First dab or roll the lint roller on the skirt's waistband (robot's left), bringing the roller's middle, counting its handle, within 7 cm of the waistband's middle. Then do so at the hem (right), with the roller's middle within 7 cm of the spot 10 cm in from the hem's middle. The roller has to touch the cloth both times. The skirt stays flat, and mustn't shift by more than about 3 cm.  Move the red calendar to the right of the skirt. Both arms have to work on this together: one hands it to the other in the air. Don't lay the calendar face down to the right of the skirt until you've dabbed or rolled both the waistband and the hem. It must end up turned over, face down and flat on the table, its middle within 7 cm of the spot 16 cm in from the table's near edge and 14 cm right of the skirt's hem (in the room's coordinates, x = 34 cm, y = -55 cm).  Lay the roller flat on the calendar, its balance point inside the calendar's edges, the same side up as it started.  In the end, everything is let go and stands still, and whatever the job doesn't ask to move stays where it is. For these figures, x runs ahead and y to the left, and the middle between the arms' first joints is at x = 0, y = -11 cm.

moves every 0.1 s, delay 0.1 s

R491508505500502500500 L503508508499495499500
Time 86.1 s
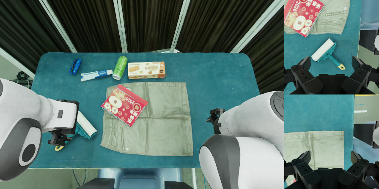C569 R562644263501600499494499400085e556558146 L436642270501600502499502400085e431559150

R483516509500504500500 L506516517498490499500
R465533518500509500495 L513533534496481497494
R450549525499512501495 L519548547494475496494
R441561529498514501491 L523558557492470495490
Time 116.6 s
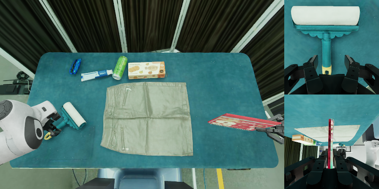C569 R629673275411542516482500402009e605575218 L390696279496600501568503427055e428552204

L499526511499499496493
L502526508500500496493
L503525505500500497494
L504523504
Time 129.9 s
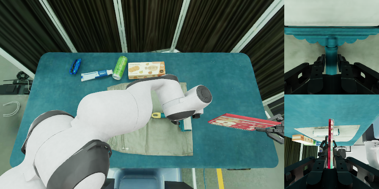C569 R630673275411542516482500402009e605575218 L540708295481598500500500400026e461585248

L505508504
L505508504
L504508504
L504507504
L504507504
L504505503
L503503502
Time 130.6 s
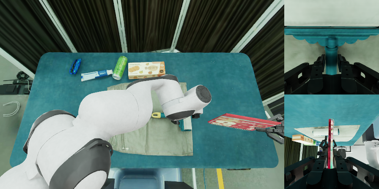C569 R630673275411542516482500402009e605575218 L540710296482598500500500400026e461586248

L502501501
hold
L500498500
L499497499
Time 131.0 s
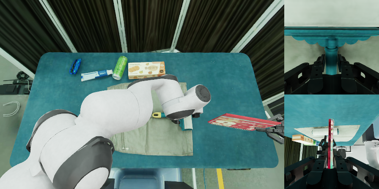C569 R630673275411542516483500402009e605575218 L541711297482598500500500400026e461587249

L499498499
L499498499
L499498499
L499498499
L499498499
L499498499
R499500500505498498491 L497491499
R498500500510497497491 L494484499500500499490
R495501500520494493491 L489470499500500498490
R493501499528491490491 L484456499500500497490
R490501498533490488491 L481453496499499497490
R486499497535491487491 L478456493498499497490
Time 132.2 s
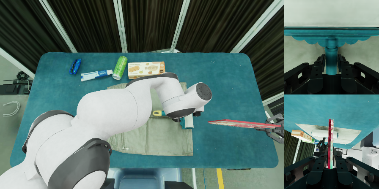C569 R630674275411543517490519402009e605575217 L541705299484599502499501400026e460584248

R483496496536491487491 L480470490
R482494496536492487491 L483482487
R481493497537492487491 L487492486497499500490
R481494497537492487491 L490496486497498500490
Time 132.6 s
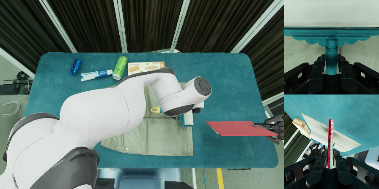C569 R628675275414546522506551414009e603572214 L538697300486599503498503400026e456578244

R481494497537492487491 L492496487497498499490
R481495497537493487491 L492495489497498499490
R482496497536493487491 L493494492
R482496497536493487491 L494494496
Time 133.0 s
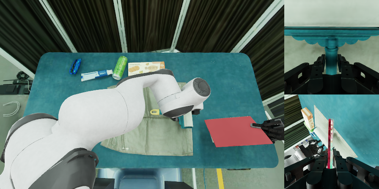C569 R625675275415545529520577440009e601569211 L537697297486599500499500400026e456578244

R482496497536492486491 L496495498
R482496497536492486491 L499498499
R483499497534493487491
R484503497532494488491 L502502500
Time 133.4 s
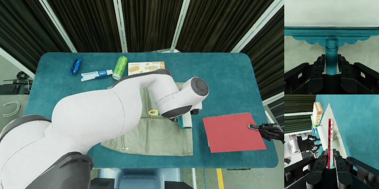C569 R623675275416542535534590474009e600567209 L535695296486599500500500400026e454576242

R486517497524497490491 L502502500
R488529497517499492491 L502502501
R490538498510501495491 L502501501
R492544500505501497491 L502501501
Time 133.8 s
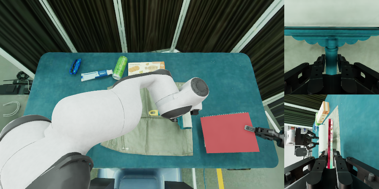C569 R620679274417540540542591497009e601568208 L535696296486599500500500400026e454576242

R494542501503502498491 L502501501
R496537501502502499491 L502501501
R498528501502502499491 L502501501
R500520502503501498491 L502501501
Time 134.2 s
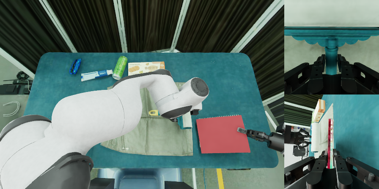C569 R618690273417539540542591498009e605572211 L535696296486599500500500400026e454576242

R501512503503501498491 L502501501
R502507504502502498491 L502501501
R502504503502502498491 L502501501
R501504503502502498491 L502501501
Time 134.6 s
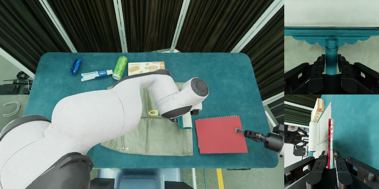C569 R618693273417539540542591499009e607574212 L535696296486599500500500400026e454576242

R500504502502502498491 L502501501
R500504502502502498491 L502501501
R499504501 L502501501
R498503499
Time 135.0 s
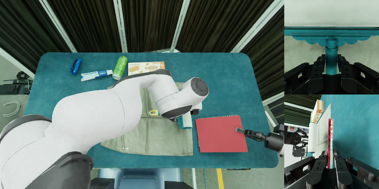C569 R619693274418539542543590499009e607574212 L536696296486599500500500400026e454576243

R497502498
R497501498
R497500498
R498500499
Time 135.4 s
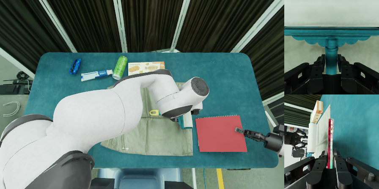C569 R619694274418539543543590500009e607574212 L536696296487599500500500400026e454576243

hold
hold
hold
R499499499500500499526
R499499499500500499526
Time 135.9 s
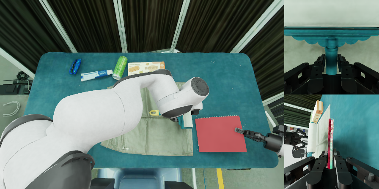C569 R619694274418539543543590500009e607574212 L536696296487599500500500400026e454576243

R499499499500500499526
R499498499500500499516
R500497500500500500505
R501496500
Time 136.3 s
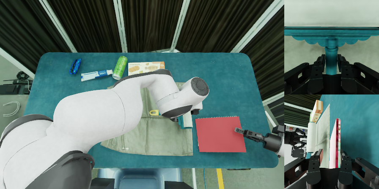C569 R618695274419540543544590500035e607574212 L536696297487599500500500400026e455576243

R501497500
R501497500
hold
hold
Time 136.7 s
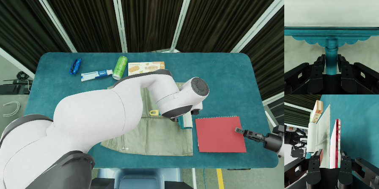C569 R618694274419540543544590500035e606573212 L536696296486599500500500400026e455576243

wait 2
R503504501494501499505
R506508501489502497505
R510516503481504492514
R513522504475504488509
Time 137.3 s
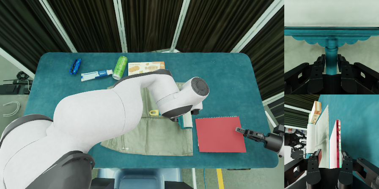C569 R620695274420542543545589495040e606573212 L536696296486599500500500400026e455576243

R510525503475502483512
R507524501478500480500
R505523499482499478506
R504522496485499477500
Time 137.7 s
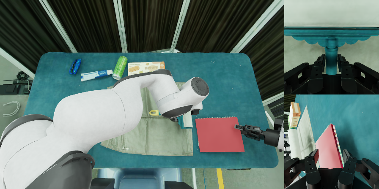C569 R623702277430562535557578474052e601571215 L536696296486599500500500400026e455576243

R508517494487498478505
R512512493488498479500
R517507494488498481500
R519505495489499481500
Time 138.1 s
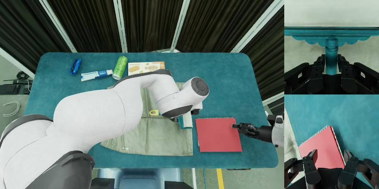C569 R626707278446580527572560466057e595568216 L536696296486599500500500400026e455576243

R519492496491499485500
R517480496492498488500
R518467492494498492500
R521458490496499494500
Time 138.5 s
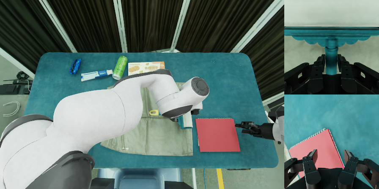C569 R630706278457587522579548462057e591565216 L536696297486599500500500400026e455576243

R530451476498499498500
R537448464499499501500
R546447454499499504500
R553447450500499505500
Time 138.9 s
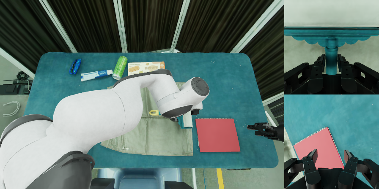C569 R638690272459589521580546462057e586560208 L536696297486599500500500400026e455576243

R548456457500498504505
R541466465500497503505
R526482480498496501500
R514495492497495500500
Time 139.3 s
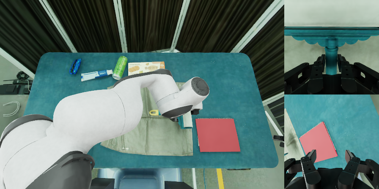C569 R651675259455586525577551461062e587558201 L536696297486599500500500400026e455576243

R507502498497495499500
R504505500497495499500
R505505499497495499500
R505505499497495499500
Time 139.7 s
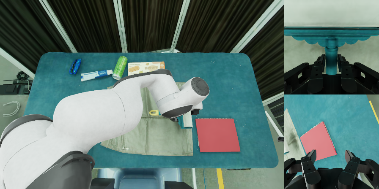C569 R653674258455586525577551461062e587558200 L536696297486599500500500400026e455576243

R505505500497496500500
R506505501498497500500
R505505501
R505505500
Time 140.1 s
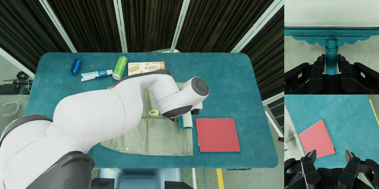C569 R653674258455587522578550463062e587558201 L536696297486599500500500400026e455576243

R503503499
hold
hold
R499498498
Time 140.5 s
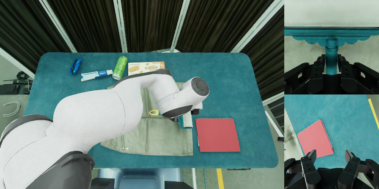C569 R654676258454587520579550463062e589559203 L536696297486599500500500400026e455576243

R499498499
R498498499
R498498500
R498498500
R498498500
R498498500
R498498500
R498498500 L510500495
R498498500 L521500490
R498498500 L534500485
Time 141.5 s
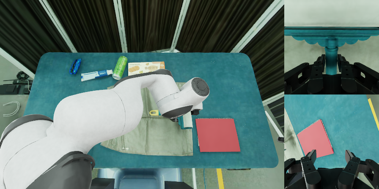C569 R654676258454587520579550463062e589559202 L536696296486599500499500400026e455576242

R499498499 L544500482
R498499499 L550501482
R498500499 L540503488
R498501499 L541506490498497499490
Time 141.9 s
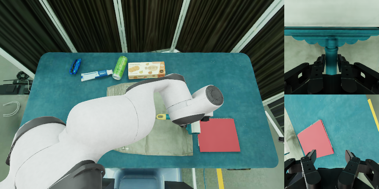C569 R655675258455587521579550464062e589559202 L547694289485599502497502400026e461577241

R498501499 L542508490498497499490
R498501499 L546509489497497499490
L539509491497497499490
L542509489497497499490
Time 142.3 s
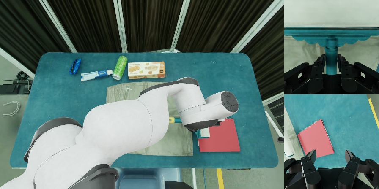C569 R654675258454587521578550464062e589559202 L557694285485599502497502400026e467580240

L544508489498497499490
L548507487498496499490
L540507490498496500490
L541508489498497500490
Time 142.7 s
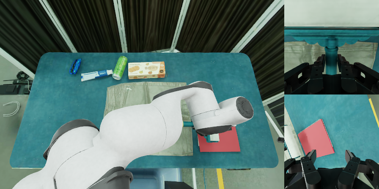C569 R654675258454586521578550464062e588559202 L568694280486599502497502400026e473584240

L543509489497497500490
L547509488497497499490
L539509491497496499490
L540513490497496499490
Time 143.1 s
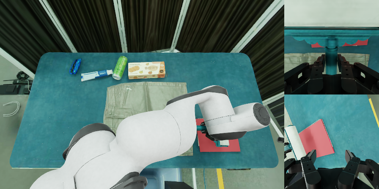C569 R654675258454587521578550464062e588559202 L579694275486599503496502400026e481590238

L539516490497496500490
L536517492497496500490
L528524495497496500490
L520528498497496499490
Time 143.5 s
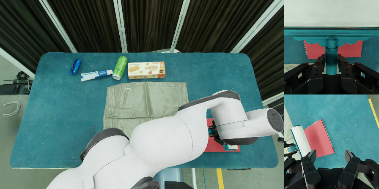C569 R654675258455587521579550463062e588559202 L588696271485599503496502400026e487596236

L512530502497496499490
L508527504498496499490
L508523505498496499490
L509519505499496498490
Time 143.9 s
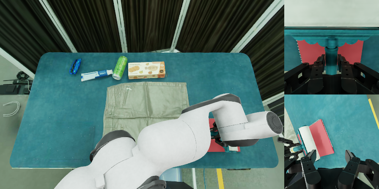C569 R654675258455587521579550463062e588559202 L590702270484599501497501400026e491601236

L510518504499497498490
L509518504499497498490
L509519504499497498490
L508519504499497498490
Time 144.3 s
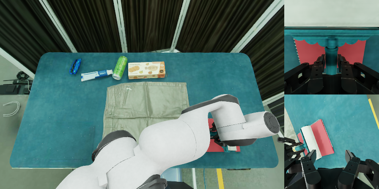C569 R654675258455587521579550463062e588559202 L590704270484599501497500400026e491603236

L508516504499497498490
L508513504499497498490
L508511504500497498490
L508509504500497498490
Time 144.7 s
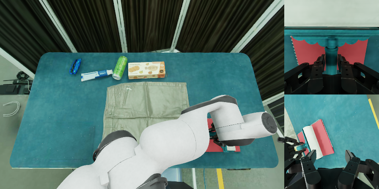C569 R654675258455587521579550463062e588559202 L590706270484599500497500400026e492604236

L508509504500497498490
L507509504
L505507503
L503505502
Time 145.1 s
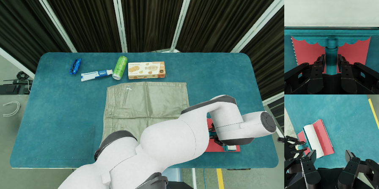C569 R654675258455587521579550463062e588559202 L592708270486599500500500400026e492605237

L502501501
hold
L500498500
L499498499
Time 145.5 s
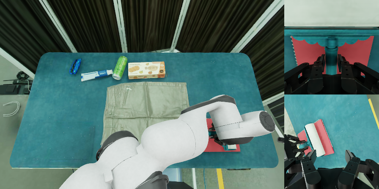C569 R654675258455587521579550463062e588559202 L593709271486599500500500400026e493607237

L498499499
L498499499
L498499499
L498499499
L498499499
L498499499
L498499499500500501526
L498499499500500501526
L498499499500500501526
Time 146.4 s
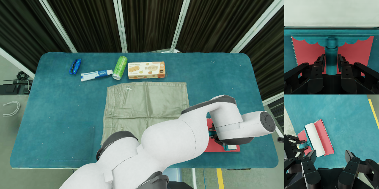C569 R654675258455587521579550463062e588559202 L593709271486599500500500400030e493607237

L498499499500500501518
L497499500500500501507
L497500500
L498500501
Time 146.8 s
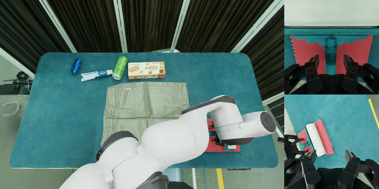C569 R654675258455587521579550463062e588559202 L593709271486599500500500400052e493607237

hold
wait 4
L499489501500500500505
L499478501500500500505
L500458500500500500516
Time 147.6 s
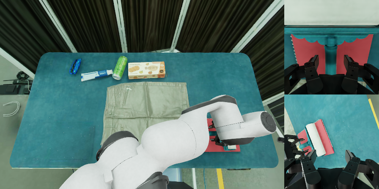C569 R654675258455587521579550463062e588559202 L592708271486599500500501400055e493606236

L500441499499500499512
L500430496498500499521
L500426494497500499511
L500438493496501499515
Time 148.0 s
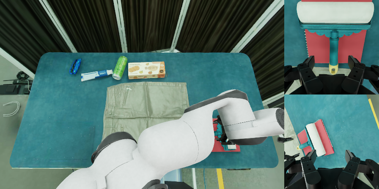C569 R654675258455587521579550463062e588559202 L592691272485599504500504400074e491599234

L500451493495501499506
L501474493494502498506
L503492493493502498500
L503502493493502498500
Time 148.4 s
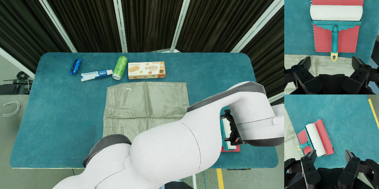C569 R654675258455587521579550463062e588559202 L592675273485599506501506400085e489592232

L503506493493502499500
L503505493493502499500
L504505493493502498500
L504505496495501498500
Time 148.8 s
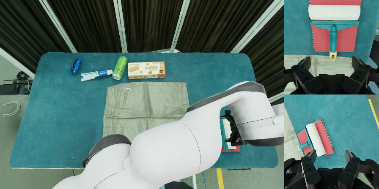C569 R654675258455587521579550463062e588559202 L591675271485599503501504400085e489592232

L504503499497501499500
L504502501
L504501500
L503500499
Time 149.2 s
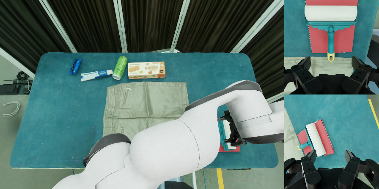C569 R654675258455587521579550463062e588559202 L592676271485599500500500400085e489593232

L502499499
L502499498
L501499498
hold
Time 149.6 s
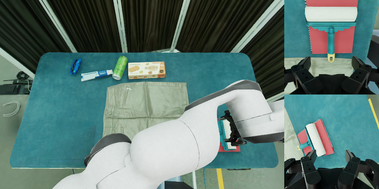C569 R654675258455587521579550463062e588559202 L592676271486599500500500400085e489594232

hold
hold
hold
hold
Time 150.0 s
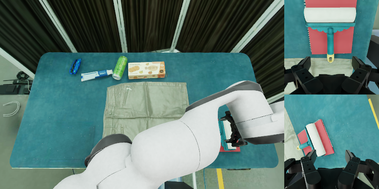C569 R654675258455587521579550463062e588559202 L593676270486599500499500400085e490594232

hold
hold
hold
hold
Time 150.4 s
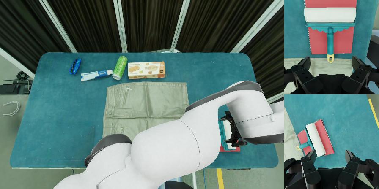C569 R654675258455587521579550463062e588559202 L593676270486599500499500400085e490594232

hold
hold
hold
hold
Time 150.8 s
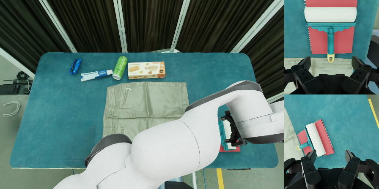C569 R654675258455587521579550463062e588559202 L593676271486599500499500400085e490594232

hold
hold
hold
hold
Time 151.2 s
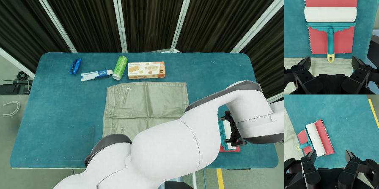C569 R654675258455587521579550463062e588559202 L592676271486599500499500400085e490594232

done
